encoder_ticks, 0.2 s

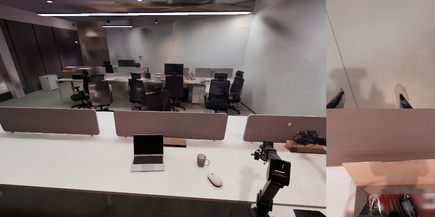R joints -6 145 134 -26 -7 1, 679 -345 96, 78 5 -63, 0 -100 -9, 1. L joints -22 70 53 -29 1 1, 323 171 155, 61 -28 -74, -39 -92 3, 52. Camera -681 869 976, 92 7 -38, 8 -100 0
1980,3693,3571,1755,1966,2061,1,1802,2843,2657,1718,2057,2062,52

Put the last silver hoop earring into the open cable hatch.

1959,3809,3720,1712,1986,2008,0,1810,2848,2655,1742,2040,2065,53
